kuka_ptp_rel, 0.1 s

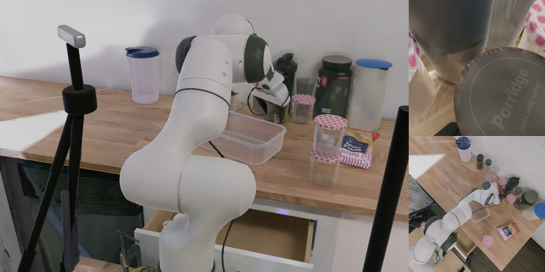R joints 3 44 -7 -77 -21 142 97, 826 -79 33, 35 -30 -89, -63 -78 1, 82. Camera -612 -202 620, 87 24 -43, 27 -96 0

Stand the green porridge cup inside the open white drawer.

PTP_REL {A1 -0.11, A2 -0.01, A3 0.15, A4 0.01, A5 -0.13, A6 -0.02, A7 0.06}
GRIP(82.2)
